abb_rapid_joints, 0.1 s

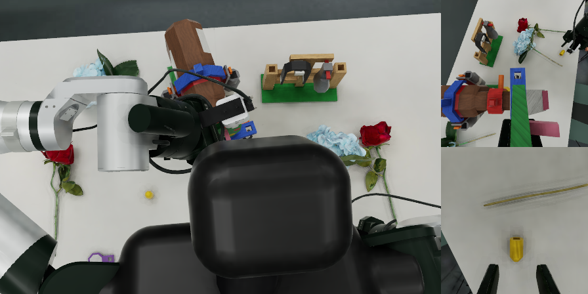R joints -13 -85 79 -119 11 23 -52, 48 -313 58, 11 23 -97, 91 -41 0, 40. L joints -99 72 -57 -139 93 63 71, 255 23 428, 12 -50 -86, -97 -24 0, 10. Camera 60 26 1192, 22 -2 -98, -8 -100 0
T_ROB_R: MoveAbsJ [-13.4,-85.0,79.0,-118.9,11.3,22.5,-51.9], vmax, fine, tool0;
T_ROB_R: g_MoveTo 39.8;
T_ROB_L: MoveAbsJ [-98.9,72.4,-57.2,-138.5,93.3,63.0,70.5], vmax, fine, tool0;
T_ROB_L: g_MoveTo 9.9;

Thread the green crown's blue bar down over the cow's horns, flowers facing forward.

T_ROB_L: MoveAbsJ [-98.8,72.0,-57.5,-138.5,92.8,62.9,70.3], vmax, fine, tool0;
T_ROB_L: g_MoveTo 0.0;
